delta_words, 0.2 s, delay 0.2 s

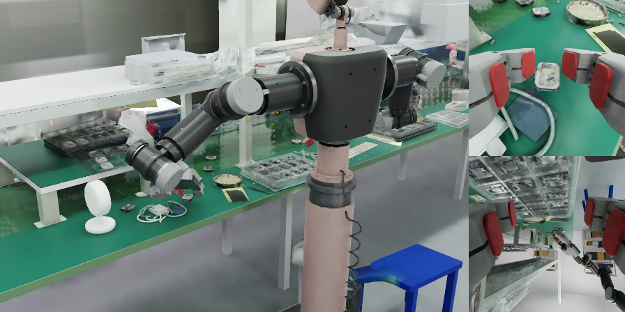R 327 742 2120, -74 59 -33, 42 0 -91, 105. L -166 817 1846, 14 60 79, 99 0 -17, 31. Base. Camera 860, 0 34 94, 100 0 0

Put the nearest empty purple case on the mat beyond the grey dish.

R tipaway 0 close 1 L right 11 up 1 away 29 tipnear 1 ccw 1 close 1 B500500500
